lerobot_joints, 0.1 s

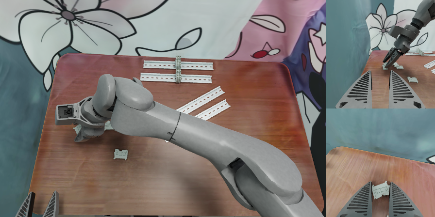R joints -8 -13 -71 -83 17 -50 54, 495 196 58, -1 55 -84, 100 7 3, 48. L joints 160 11 -13 -159 -14 0 1, 301 246 156, 93 -8 -36, -8 -100 0, 50. Camera 325 -40 724, 31 -9 -95, -12 -99 5
{"right_j1.pos": -8.2, "right_j2.pos": -12.9, "right_j3.pos": -71.4, "right_j4.pos": -82.8, "right_j5.pos": 16.8, "right_j6.pos": -50.3, "right_j7.pos": 53.5, "right_grip.pos": 40, "left_j1.pos": 160.5, "left_j2.pos": 10.9, "left_j3.pos": -13.1, "left_j4.pos": -158.9, "left_j5.pos": -14.2, "left_j6.pos": -0.2, "left_j7.pos": 1.2, "left_grip.pos": 42}

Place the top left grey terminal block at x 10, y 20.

{"right_j1.pos": -15.4, "right_j2.pos": -15.7, "right_j3.pos": -68.5, "right_j4.pos": -95.2, "right_j5.pos": 18.8, "right_j6.pos": -57.0, "right_j7.pos": 47.1, "right_grip.pos": 37, "left_j1.pos": 160.5, "left_j2.pos": 10.9, "left_j3.pos": -13.1, "left_j4.pos": -158.9, "left_j5.pos": -14.2, "left_j6.pos": -0.2, "left_j7.pos": 1.2, "left_grip.pos": 43}
